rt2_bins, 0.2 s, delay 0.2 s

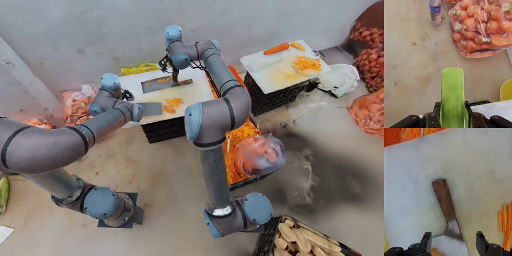R 716 65 533, 7 3 -100, -100 2 -7, 65. L 484 377 462, 5 19 -98, 99 11 7, 34. Camera -119 -47 1441, 48 1 -88, 3 -100 1

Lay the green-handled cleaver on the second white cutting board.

0 128 128 128 128 128 128 66 128 128 139 128 128 128 255
